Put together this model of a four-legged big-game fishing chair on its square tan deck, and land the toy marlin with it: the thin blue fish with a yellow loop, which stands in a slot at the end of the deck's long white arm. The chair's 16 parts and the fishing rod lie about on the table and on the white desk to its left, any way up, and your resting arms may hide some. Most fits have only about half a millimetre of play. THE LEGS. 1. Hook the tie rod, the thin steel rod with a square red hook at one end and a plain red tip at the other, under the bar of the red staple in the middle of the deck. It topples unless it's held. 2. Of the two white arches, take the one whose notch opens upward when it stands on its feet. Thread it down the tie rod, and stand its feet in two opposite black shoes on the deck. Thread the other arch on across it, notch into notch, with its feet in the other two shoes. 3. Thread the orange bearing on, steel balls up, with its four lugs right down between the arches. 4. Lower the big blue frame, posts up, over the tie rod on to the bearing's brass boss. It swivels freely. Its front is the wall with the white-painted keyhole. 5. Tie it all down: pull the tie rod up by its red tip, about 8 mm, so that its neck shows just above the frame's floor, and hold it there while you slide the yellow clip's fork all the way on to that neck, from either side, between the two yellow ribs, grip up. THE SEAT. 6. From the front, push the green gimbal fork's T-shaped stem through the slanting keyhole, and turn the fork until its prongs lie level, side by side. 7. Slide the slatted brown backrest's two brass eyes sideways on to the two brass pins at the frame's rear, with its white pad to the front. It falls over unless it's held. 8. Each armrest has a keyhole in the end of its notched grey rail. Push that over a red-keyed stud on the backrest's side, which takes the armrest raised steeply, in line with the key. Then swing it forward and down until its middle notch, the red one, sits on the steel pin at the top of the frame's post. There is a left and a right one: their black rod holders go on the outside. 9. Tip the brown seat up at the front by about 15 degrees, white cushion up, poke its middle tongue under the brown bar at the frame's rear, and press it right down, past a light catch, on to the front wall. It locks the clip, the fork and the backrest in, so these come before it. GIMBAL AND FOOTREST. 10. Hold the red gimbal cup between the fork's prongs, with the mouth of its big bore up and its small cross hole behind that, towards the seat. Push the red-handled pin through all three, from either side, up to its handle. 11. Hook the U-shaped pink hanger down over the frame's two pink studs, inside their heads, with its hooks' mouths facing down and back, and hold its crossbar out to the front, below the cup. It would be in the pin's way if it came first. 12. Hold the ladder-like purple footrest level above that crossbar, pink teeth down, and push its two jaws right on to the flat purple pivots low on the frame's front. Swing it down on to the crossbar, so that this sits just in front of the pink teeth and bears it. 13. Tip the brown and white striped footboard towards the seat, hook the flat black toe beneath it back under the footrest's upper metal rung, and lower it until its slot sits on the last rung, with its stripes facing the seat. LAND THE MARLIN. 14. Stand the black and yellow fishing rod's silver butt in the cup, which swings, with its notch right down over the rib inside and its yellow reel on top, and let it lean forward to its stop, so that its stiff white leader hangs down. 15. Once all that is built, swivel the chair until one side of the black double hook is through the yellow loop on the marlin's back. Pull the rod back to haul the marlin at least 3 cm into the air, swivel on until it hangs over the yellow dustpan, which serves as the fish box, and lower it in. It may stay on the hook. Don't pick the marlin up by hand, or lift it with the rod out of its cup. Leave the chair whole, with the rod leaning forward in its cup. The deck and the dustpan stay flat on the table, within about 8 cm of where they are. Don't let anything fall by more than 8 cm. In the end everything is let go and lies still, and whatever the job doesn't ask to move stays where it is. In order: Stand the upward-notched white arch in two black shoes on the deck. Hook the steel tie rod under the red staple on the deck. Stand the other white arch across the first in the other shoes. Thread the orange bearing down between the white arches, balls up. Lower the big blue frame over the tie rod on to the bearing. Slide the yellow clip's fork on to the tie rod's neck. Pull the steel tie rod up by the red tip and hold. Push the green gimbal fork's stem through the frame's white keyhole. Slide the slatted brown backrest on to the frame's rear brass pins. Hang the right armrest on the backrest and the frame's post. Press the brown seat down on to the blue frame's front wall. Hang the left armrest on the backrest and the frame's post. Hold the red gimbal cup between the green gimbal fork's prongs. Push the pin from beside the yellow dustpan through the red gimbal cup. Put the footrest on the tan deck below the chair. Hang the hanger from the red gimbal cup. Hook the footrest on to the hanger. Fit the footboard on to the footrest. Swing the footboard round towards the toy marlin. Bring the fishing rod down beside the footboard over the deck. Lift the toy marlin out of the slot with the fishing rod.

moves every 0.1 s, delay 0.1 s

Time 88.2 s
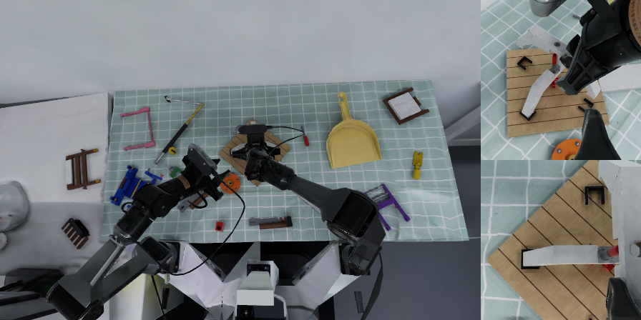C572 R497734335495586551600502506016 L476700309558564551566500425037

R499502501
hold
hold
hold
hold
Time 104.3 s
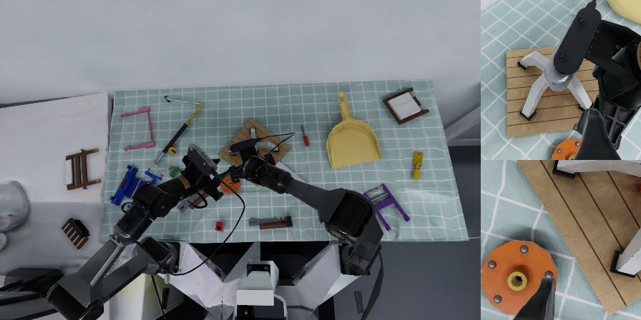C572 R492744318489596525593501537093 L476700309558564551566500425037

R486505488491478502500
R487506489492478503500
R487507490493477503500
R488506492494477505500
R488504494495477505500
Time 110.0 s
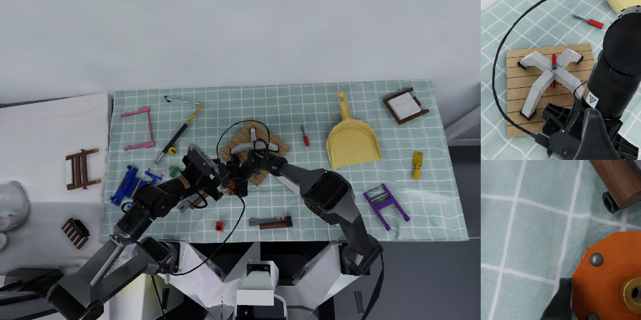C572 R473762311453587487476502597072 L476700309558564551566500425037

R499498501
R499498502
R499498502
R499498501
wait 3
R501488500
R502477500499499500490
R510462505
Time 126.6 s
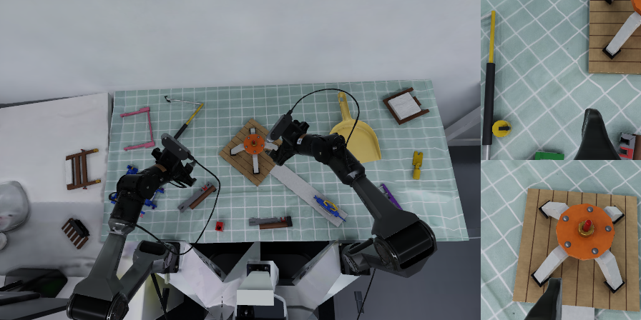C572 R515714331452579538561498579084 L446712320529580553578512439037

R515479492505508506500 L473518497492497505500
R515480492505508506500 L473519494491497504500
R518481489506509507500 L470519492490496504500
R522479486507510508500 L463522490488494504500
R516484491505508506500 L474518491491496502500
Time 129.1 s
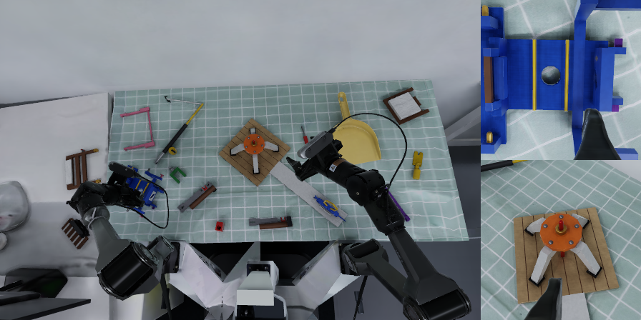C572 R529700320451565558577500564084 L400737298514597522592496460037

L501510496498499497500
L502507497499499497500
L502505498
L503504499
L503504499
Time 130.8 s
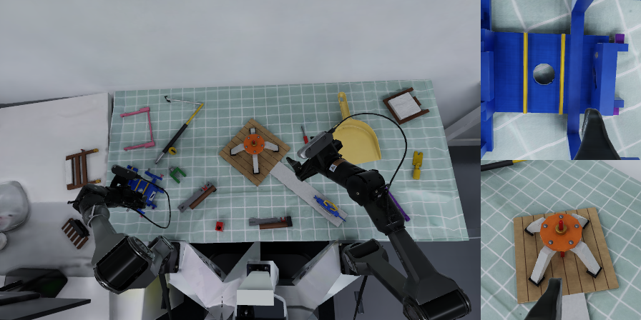C572 R529700320451565558577500564084 L401744298517596520592492462037

L506525509
L505520507
L504517506
L503514505
L502511504
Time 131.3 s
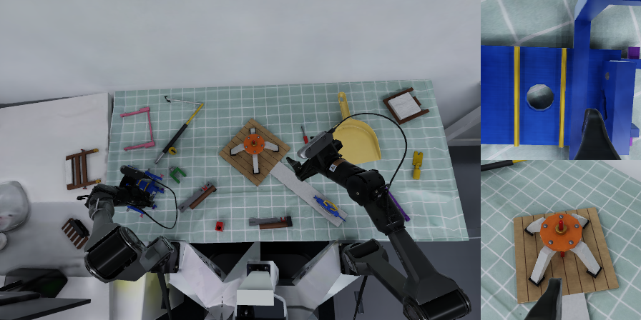C572 R529700320451565558577500564084 L403753300517596521592492462037

L502510503
L503509503
L503509502
L503509502
L502506502
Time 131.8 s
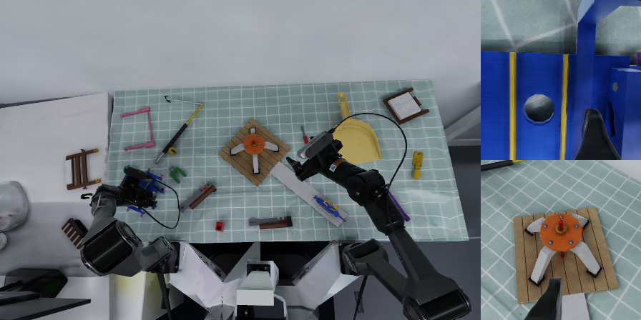C572 R529700320451565558577500564084 L404757301517596521592492462037

L502503502499501500462
L501501501499501500462
L501500501500501500477
L501500501500501500486
L501500501500501500486
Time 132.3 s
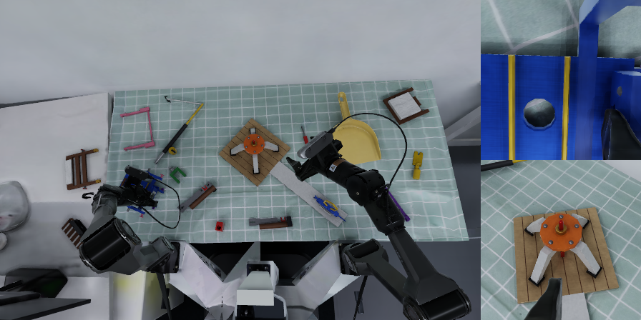C572 R529700320451565558577500564084 L404758301517596521592492462014

L500500501500501500486
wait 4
L501494500
L501488499
L500482499
L500477499
L496474501
L492472504503499503490
L491478505503499504490
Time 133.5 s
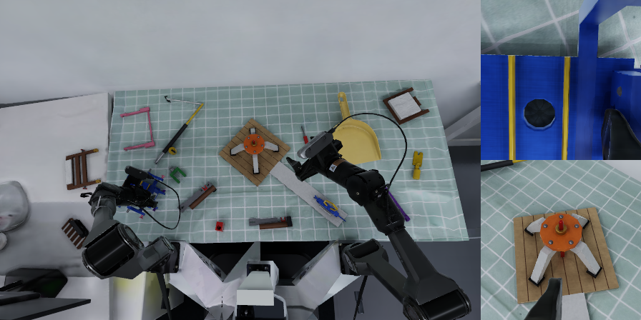C572 R529700320451565558577500564084 L406753299521596517591488460014

L492484505503499504490
L492489504504499503490
L492490505504499503490
L492490505504499504490
L492490506504499504490
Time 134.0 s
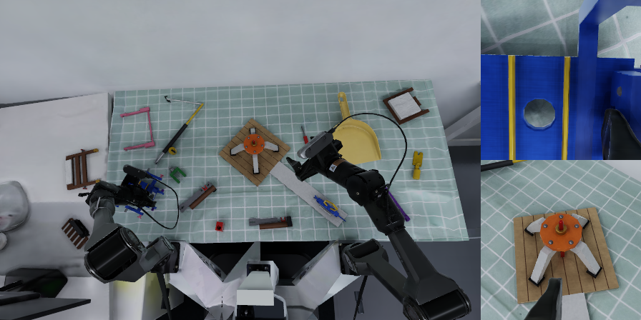C572 R529700320451565558577500564084 L406752299520596517591488461014

L493492505504499503490
L495495503
L497498501
hold
hold
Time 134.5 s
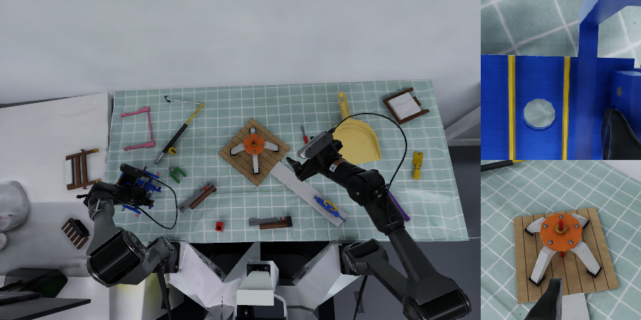C572 R529700320451565558577500564084 L404749300518596520592491461014

hold
hold
L501490507
L502481513499501500490
L508473528497502501490
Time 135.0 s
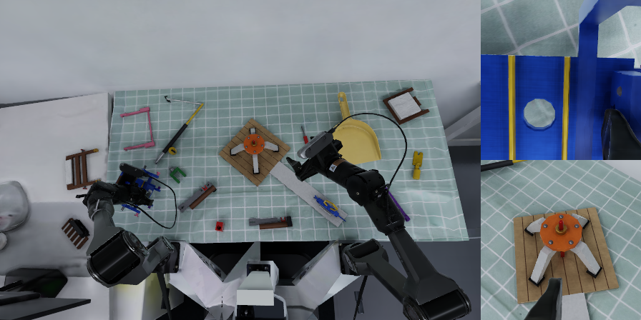C572 R529700320451565558577500564084 L404747302517596521592492461014

L515471538495504501490
L520476540495503501490
L523484536495503501490
L523488532495502502490
L526491530495502502490
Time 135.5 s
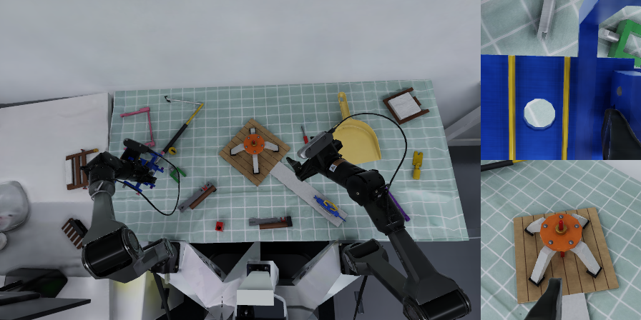C572 R529700320451565558577500564084 L411736318516597516589492456014

L527492530496502503490
L529493529497501503490
L531494528497501503490
L533494526498501503490
L534495525498501503490
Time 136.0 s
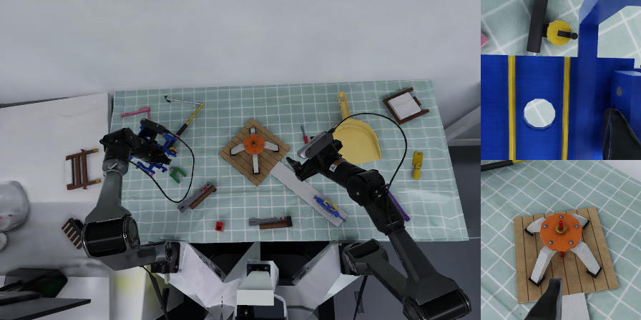C572 R529700320451565558577500564084 L423732331514598513588494453014

L536495522499501503490
L537496520499501503490
L538496519499501503490
L539497517
L540497515501500503490
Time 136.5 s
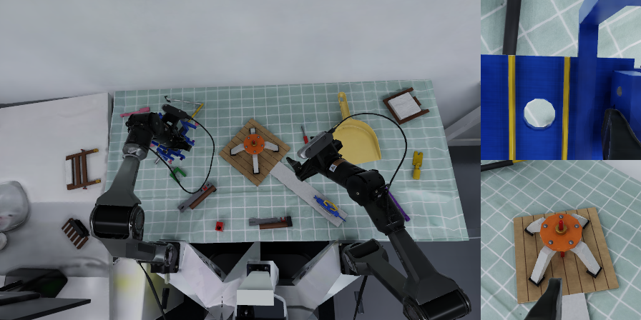C572 R529700320451565558577500564084 L438730339513598512587495451014

L541497513501500503490
L541498510501500503490
L542498509501500502490
L542498508502500502490
L542498505502500502490
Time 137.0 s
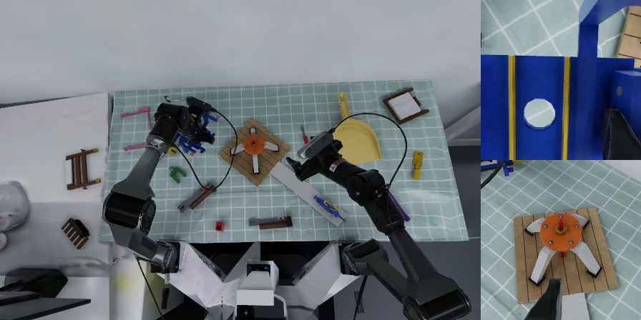C572 R529700320451565558577500564084 L457728344512598513587496450014

L543498503502501502490
L543498502502501502490
L543498500502500502490
L543498498503500502490
L543498496503500502490
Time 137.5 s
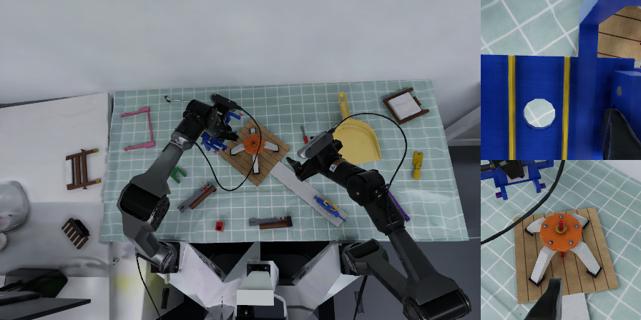C572 R529700320451565558577500564084 L474727344512598515586498449014

L528499497503500502490
L527499495
L530499494503499501490
L538498493503499501490
L541498490503500500490
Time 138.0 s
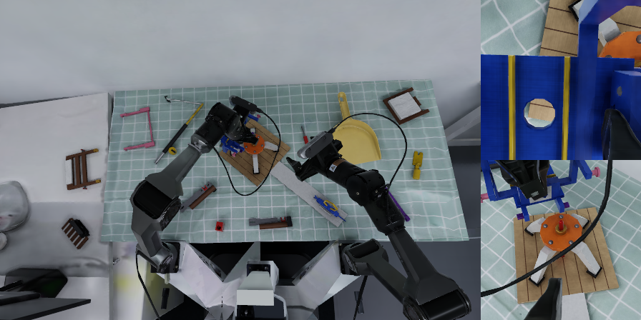C572 R529700320451565558577500564084 L488727342512598517586499449014

L536499489503500500490
L529500490503500500490
L522500493503499501490
L516499496503499501490
L513501497503500501490
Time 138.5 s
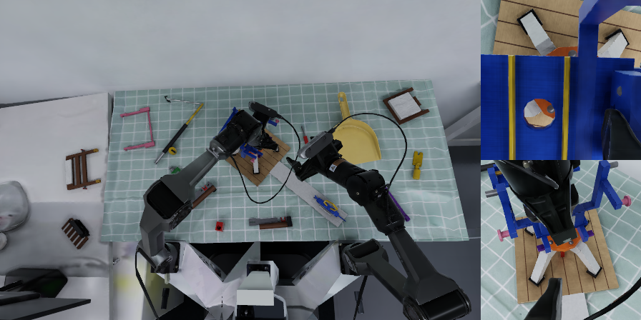C572 R529700320451565558577500564084 L502727337514597519586497449014

L510503497503500502490
L508504498503500502490
L508504499503500501490
L508503500503500500490
L509504500503500500490
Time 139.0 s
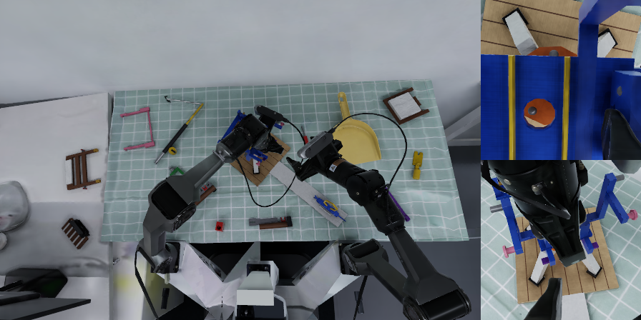C572 R529700320451565558577500564084 L505728335513597519586498449014

L509504500503500500490
L507504500503500501490
L504502501503500501490
L502500502503501501490
L502499503503501501490
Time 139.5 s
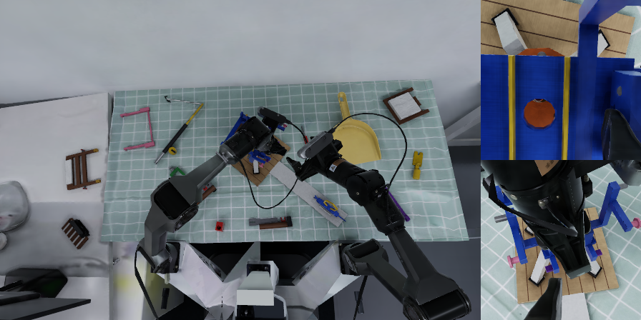C572 R529700320451565558577500564084 L507729334514597519586498450014

L501500503503501501490
L501499503503501501490
L502499503503500501490
L501500501
hold
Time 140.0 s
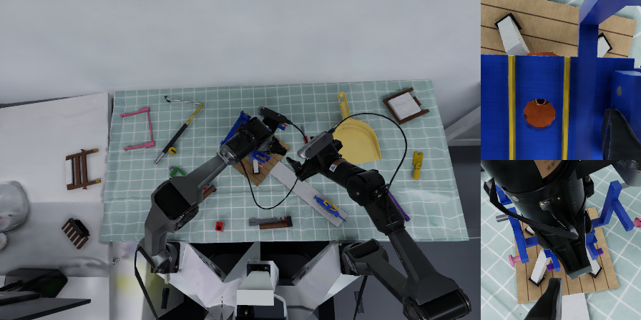C572 R529700320451565558577500564084 L508729335513597521586500449014

hold
hold
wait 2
L500503500
L499506500500501500490
L499508501
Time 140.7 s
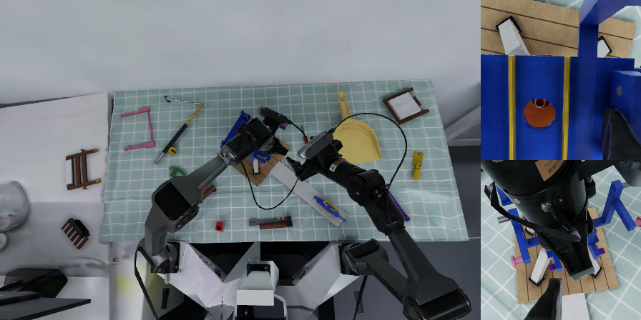C572 R529700320451565558577500564084 L508729335513597522586500449014

L499510501
L499510501
L499511501
L498513501
L498513501
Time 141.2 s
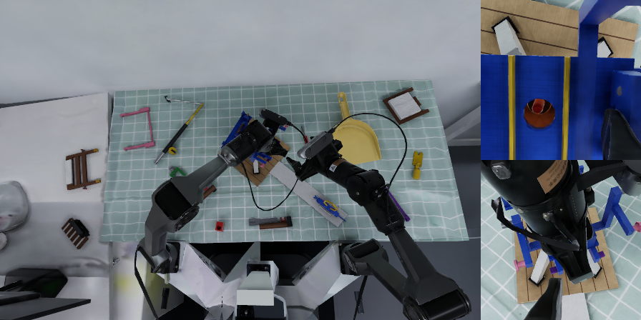C572 R529700320451565558577500564084 L508733335514596522586500449014

L498510501
L498510501
L498510501
L498509501
L498507501
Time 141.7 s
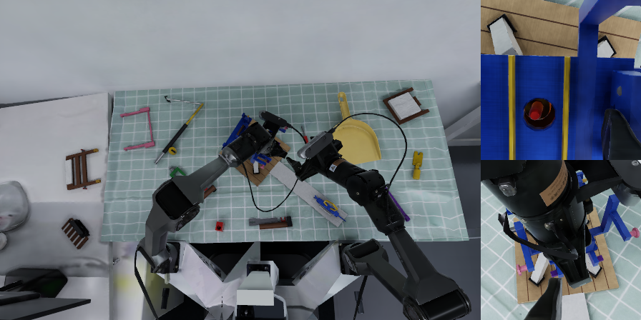C572 R529700320451565558577500564084 L508736335514596522586500448014

L497504501
L497503501
L497503501
L498502501
L498502501
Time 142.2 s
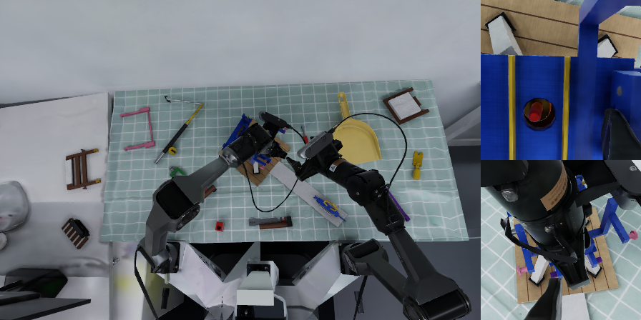C572 R529700320451565558577500564084 L508737335513597522586500448014

L498501501
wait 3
L500500501501500500490
L499500501
hold
hold
L501498501
L501498501
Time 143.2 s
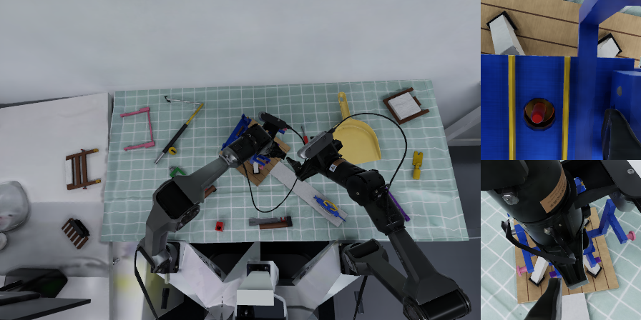C572 R529700320451565558577500564084 L508737335513597523586501448014

L500498501
L500498501
L501498501
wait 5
L500499501
L500500501501499500490
L500502500
L500503500
L499503500
L499503499
L499504499
L499504498
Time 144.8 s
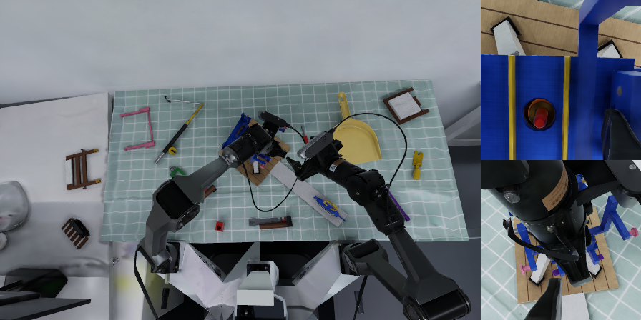C572 R529700320451565558577500564084 L508737336513596524586501450014

L499504498
L499504498
L499504498
L499503498
L499502498
hold
L499501500
